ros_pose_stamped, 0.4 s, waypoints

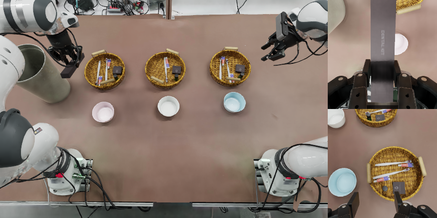R 484 -440 271, 6 41 -91, 99 -16 0, 60. L 392 438 318, -25 0 -97, 4 -100 -2, 35. Camera -93 26 1054, 35 1 -94, 0 -100 -1
right_pose: {position: {x: 0.4841, y: -0.4395, z: 0.2714}, orientation: {x: -0.744, y: -0.633, z: -0.160, w: 0.140}}
right_gripper: {position: 0.0600}
left_pose: {position: {x: 0.3920, y: 0.4377, z: 0.3180}, orientation: {x: -0.992, y: -0.021, z: 0.127, w: 0.005}}
left_gripper: {position: 0.0350}

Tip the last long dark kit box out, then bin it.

right_pose: {position: {x: 0.4840, y: -0.4395, z: 0.2714}, orientation: {x: -0.744, y: -0.633, z: -0.161, w: 0.140}}
right_gripper: {position: 0.0603}
left_pose: {position: {x: 0.3893, y: 0.4358, z: 0.3165}, orientation: {x: -0.992, y: -0.023, z: 0.121, w: 0.002}}
left_gripper: {position: 0.0000}
